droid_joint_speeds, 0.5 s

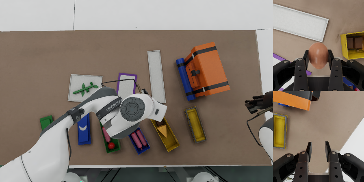R joints -2 -17 -4 -125 -10 112 -29, 481 -474 263, 7 -12 -99, 47 -87 14, 32. L joints -1 26 -52 -107 21 136 13, 484 -73 117, 9 -22 -97, -94 -35 -1, 40. Camera 450 -11 870, 12 1 -99, -1 -100 -1

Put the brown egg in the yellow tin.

[0.00, 0.00, 0.00, 0.00, 0.00, 0.00, 0.00, 0.64, -0.11, -0.12, -0.03, -0.13, -0.03, 0.06, -0.22, 1.00]
